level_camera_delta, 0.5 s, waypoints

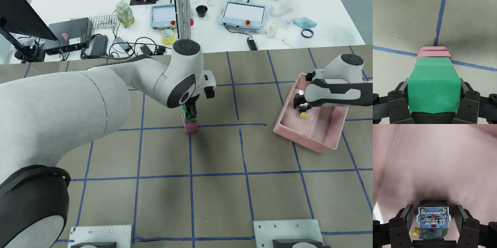R 540 852 466, 0 100 0, 99 0 -14, 50. L -16 683 372, 0 100 0, 20 0 -98, 52. Camera 876, -4 91 41, 100 4 0

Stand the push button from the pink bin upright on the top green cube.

R498441500501500500450 L489454497500500500532
